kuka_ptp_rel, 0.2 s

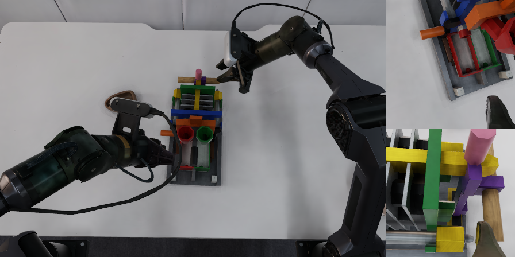R joints 11 127 -101 45 62 -98, 453 -81 150, 5 67 -74, 100 -5 2, 32. L joints -47 73 -49 -1 40 -31, 213 77 234, 33 -37 -87, -32 -91 27, 21. Camera -1 1 858, 38 0 -92, -1 -100 0

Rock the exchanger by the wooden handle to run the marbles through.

R: PTP_REL {A1 0.47, A2 -7.21, A3 4.48, A4 -3.94, A5 0.01, A6 7.17}
R: GRIP(32.4)
L: GRIP(21.2)
